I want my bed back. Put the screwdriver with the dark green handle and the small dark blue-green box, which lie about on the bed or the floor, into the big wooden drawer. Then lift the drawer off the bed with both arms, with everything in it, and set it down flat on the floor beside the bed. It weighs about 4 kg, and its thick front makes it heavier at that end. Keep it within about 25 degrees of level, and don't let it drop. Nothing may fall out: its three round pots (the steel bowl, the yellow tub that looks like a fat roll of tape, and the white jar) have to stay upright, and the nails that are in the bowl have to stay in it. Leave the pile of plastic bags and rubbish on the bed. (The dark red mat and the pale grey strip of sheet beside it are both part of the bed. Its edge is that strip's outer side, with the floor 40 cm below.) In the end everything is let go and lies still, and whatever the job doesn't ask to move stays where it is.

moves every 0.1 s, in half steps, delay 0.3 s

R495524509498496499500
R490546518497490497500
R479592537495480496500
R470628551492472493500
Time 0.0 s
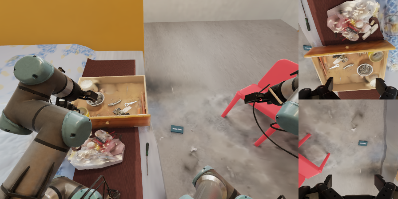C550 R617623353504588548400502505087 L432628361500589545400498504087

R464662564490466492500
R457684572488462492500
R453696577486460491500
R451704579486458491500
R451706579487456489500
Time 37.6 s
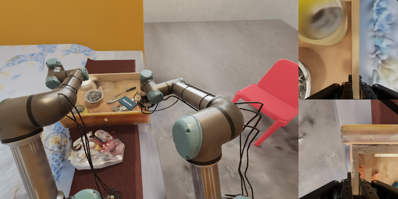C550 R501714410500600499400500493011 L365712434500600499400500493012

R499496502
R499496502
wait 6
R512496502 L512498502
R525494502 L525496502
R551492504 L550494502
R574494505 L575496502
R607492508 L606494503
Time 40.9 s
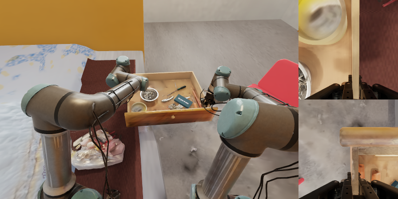C550 R607707409500600499400500491011 L471705430500600500400500491012

R696496415 L695500406
R693498408 L691502399
R690500403 L689504392499498502490
R687512397 L686516389
R686522397 L683528385
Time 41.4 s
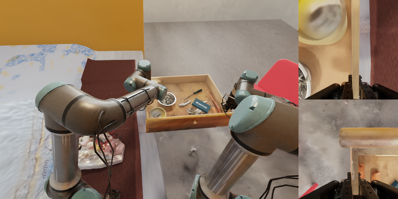C550 R638706398500600500400500490011 L501705419500600501400500491012

R677546396 L676550387
R672564399500498500490 L670570387
R656596404 L655602393500498500490
R644620408 L641626397
R621646420 L619652408
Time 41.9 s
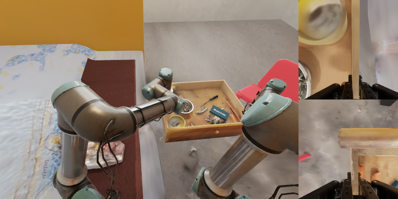C550 R666708383500600500401500490011 L529707403500600501401500490012

R602666426 L601672417
R579682440500498500490 L578688431497498501490
R561694449 L560700440
R543702459 L540708450
R528708465 L527712456
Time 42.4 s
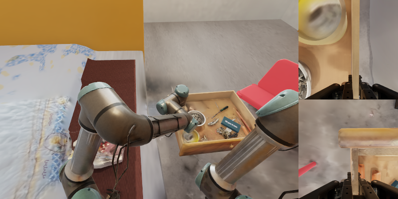C550 R687726370500600500401500489011 L550725389500600501401500489012

R518710472 L517716461
R512712477 L509718467
R507712479 L506718470499498502490
R506714483 L502720473
R504708489 L501714479
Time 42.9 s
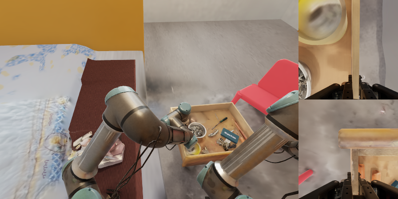C550 R694756365500600500401500488011 L557755382500600501401500488012

R503704491 L501710484
R500686494 L499692489
R499670496 L497674491
R499640497 L496644492
R499616497 L496620492
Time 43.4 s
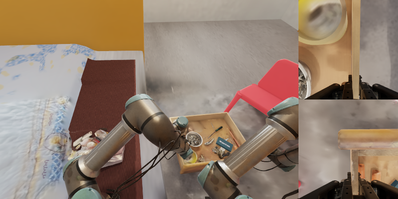C550 R695787362500600499401500488011 L558787380499600501401499488012

R498590499 L496594492
R498572499 L496576494
R498558499 L497562495
R498548499 L497552495
R498534499 L497538495
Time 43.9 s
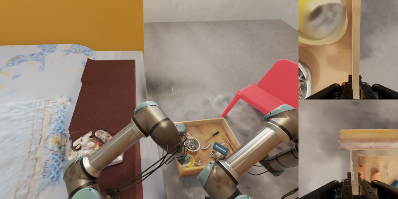C550 R695808362500600499401500488011 L558807379499600501401499488012

R498522499 L497526495
R498514499 L496518494
R498508499 L496512494
R498506499 L496508494
L497504495
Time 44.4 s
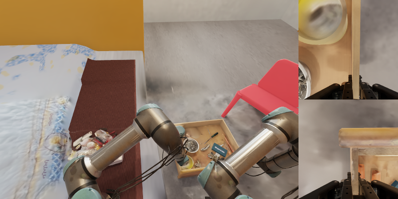C550 R695814362500600500401500488011 L558813379499600501401499487012

L497502495
hold
hold
hold
hold
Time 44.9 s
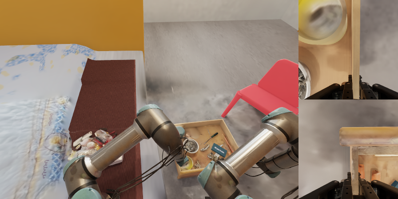C550 R695815361500600500401500488011 L558815379499600501401499487012

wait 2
L501498503
L501498503
L501498503
R500504500 L501502504
R500508500 L501506504
R500512500 L501508504
R500516500 L501512504
R500516500 L501512503
R500514500 L501510503
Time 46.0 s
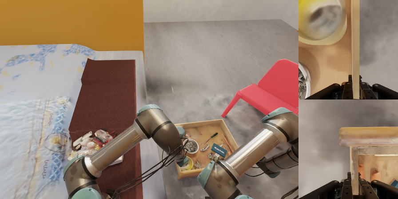C550 R695815362500600500401500488011 L557815378499600500401499488012

R502510501500498500523 L501506503501500498522
R502506501500498500523 L501502503501500498522
R502504501500498500523 L501500503501500498522
R500502500500498500523 L501500503500500500522
R498500499500500500520 L499500502500500500520
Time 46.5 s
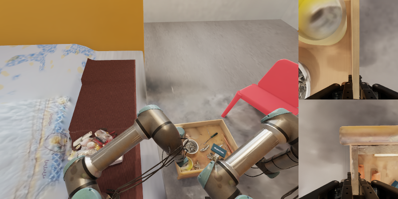C550 R695817362500600500401500488011 L557816378499600500401499488012

R496500499
R496482499 L498480499
R496462499 L498460499
R496420499 L498418499
R498382499 L498382499
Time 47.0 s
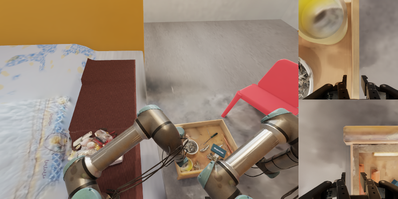C550 R696817362501600500401501487034 L558816379500600501401500488034

R498356499499500502513 L499354497500500500513
R498338499499500502513 L499338497500500500513
R498354499499500502519 L499352497500500500519
R496374499500500500519 L499374497500500500519
R496414499500500500512 L499412497500500500512
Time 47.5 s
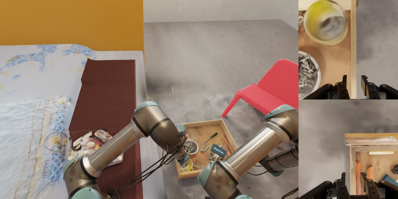C550 R696805362500600500401500488034 L558804379500600501401500488034

R498446499500500500505 L499446497500500500505
R498470499 L499470497
R498486499 L499484497
R498492499 L499492497
L499496497
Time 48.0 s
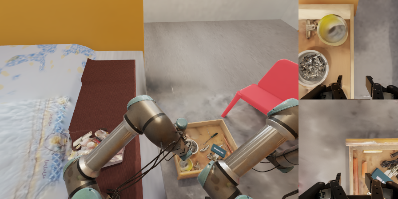C550 R695788362500600500401500488053 L558787379500600501401500488053

hold
hold
hold
hold
hold
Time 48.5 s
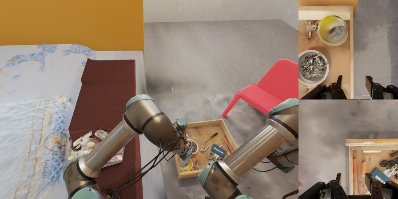C550 R695786362500600500401500488053 L557785379500600501401500488052

hold
hold
hold
hold
hold
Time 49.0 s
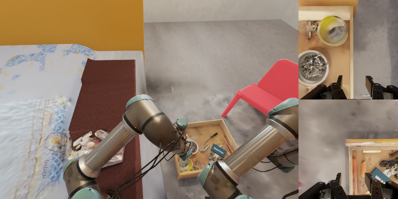C550 R695786362500600500401500488053 L557785378500600501401500488052

hold
hold
hold
hold
hold
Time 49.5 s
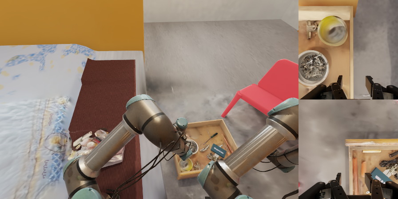C550 R695786362500600500401500488053 L558785378500600501401500488052

done
